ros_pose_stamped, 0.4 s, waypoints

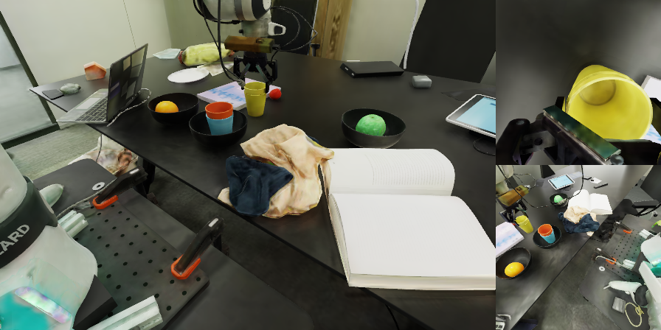R 719 245 89, 0 1 -100, -32 95 1, 83. Camera 47 -307 419, 60 53 -60, 65 -76 -2
pose: {position: {x: 0.7186, y: 0.2449, z: 0.0895}, orientation: {x: 0.162, y: -0.987, z: -0.006, w: 0.001}}
gripper: {position: 0.0829}

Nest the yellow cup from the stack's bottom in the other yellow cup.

pose: {position: {x: 0.7175, y: 0.2447, z: 0.1022}, orientation: {x: 0.162, y: -0.987, z: -0.006, w: 0.001}}
gripper: {position: 0.0887}
